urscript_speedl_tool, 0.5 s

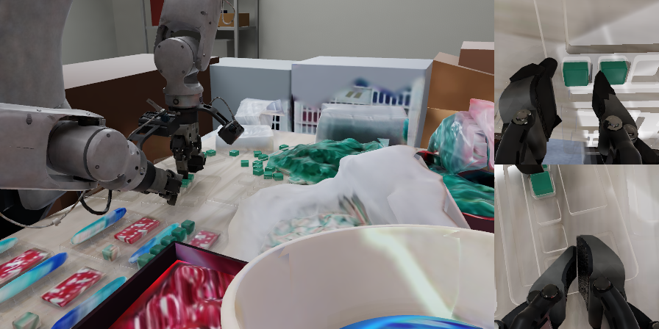R -139 322 739, 36 57 74, 90 0 -43, 0. L -134 328 857, -1 100 1, -23 0 -97, 26. Camera 352, 0 34 94, 100 1 0

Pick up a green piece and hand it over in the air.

speedl(in_tool([0.033, 0.001, -0.028, 0.02, 0.08, -0.02]), a=5) # right
rq_move(255) # right
speedl(in_tool([0.034, -0.042, -0.052, 0.00, 0.01, -0.05]), a=5) # left
rq_move(200) # left
